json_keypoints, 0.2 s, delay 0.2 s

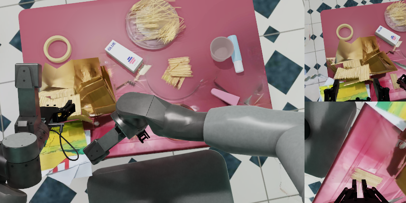R 289 41 14, 0 1 -100, 90 44 0, 10. L 356 221 195, 53 -12 -84, -17 -99 3, 70. Camera 143 22 1164, 18 -3 -98, -17 -99 0
{"right": {"points": [288.9, 40.3, 134.5, 275.1, 34.6, 14.5, 302.2, 47.8, 14.5]}, "left": {"points": [292.5, 235.6, 296.3, 348.4, 177.0, 196.9, 363.5, 265.8, 193.8]}}

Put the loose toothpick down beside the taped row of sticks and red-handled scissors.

{"right": {"points": [289.2, 39.8, 183.6, 269.0, 30.6, 63.6, 309.0, 50.0, 63.6]}}
